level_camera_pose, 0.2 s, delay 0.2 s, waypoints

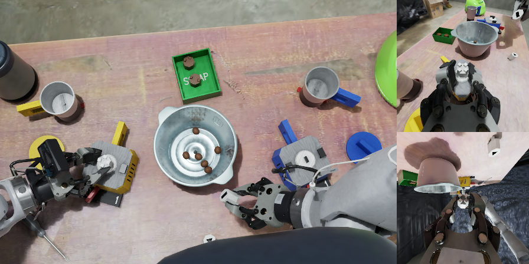R 72 937 71, -71 68 16, -31 -10 -95, 26. L -201 974 151, 85 27 45, 48 -5 -87, 26. Camera 1082, 0 98 22, 100 0 0
R518734268429568516469490405026 L450744288585527545548495413026

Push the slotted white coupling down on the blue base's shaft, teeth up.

R532735276421557523460481410001 L450744288585527545548495413000
